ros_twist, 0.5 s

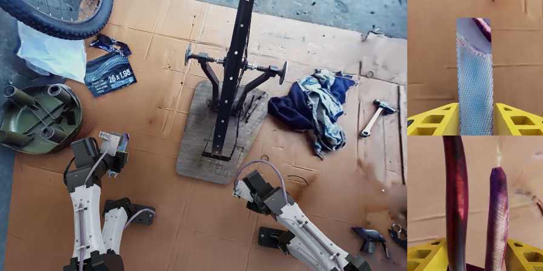R 141 -169 72, 4 4 -100, 97 -23 3, 42. L 212 366 134, 48 -6 -88, -8 -100 2, 28. Camera 107 27 1021, 25 4 -97, 17 -99 0

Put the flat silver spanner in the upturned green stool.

right_twist: {linear: {x: -0.077, y: 0.124, z: 0.000}, angular: {x: -0.11, y: 0.09, z: 0.22}}
right_gripper: {position: 0.000}
left_twist: {linear: {x: 0.046, y: 0.281, z: -0.005}, angular: {x: -0.01, y: 0.02, z: 1.00}}
left_gripper: {position: 0.000}
